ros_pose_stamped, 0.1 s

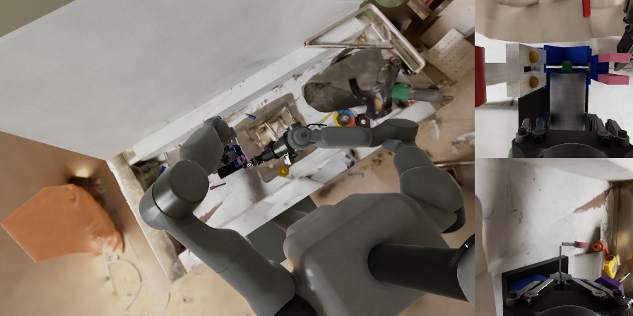R 361 83 103, 11 72 -69, 2 69 73, 2. L 440 150 109, -16 3 -99, -99 4 16, 48. Camera 264 182 1069, 16 -9 -98, -52 -85 0
right_pose: {position: {x: 0.3608, y: 0.0826, z: 0.1027}, orientation: {x: 0.031, y: 0.917, z: 0.394, w: 0.047}}
right_gripper: {position: 0.0020}
left_pose: {position: {x: 0.4403, y: 0.1496, z: 0.1089}, orientation: {x: 0.690, y: -0.719, z: -0.067, w: 0.049}}
left_gripper: {position: 0.0478}

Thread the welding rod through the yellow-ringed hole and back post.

right_pose: {position: {x: 0.3660, y: 0.0807, z: 0.1017}, orientation: {x: 0.035, y: 0.910, z: 0.411, w: 0.050}}
right_gripper: {position: 0.0000}
left_pose: {position: {x: 0.4403, y: 0.1495, z: 0.1089}, orientation: {x: 0.690, y: -0.719, z: -0.067, w: 0.049}}
left_gripper: {position: 0.0373}
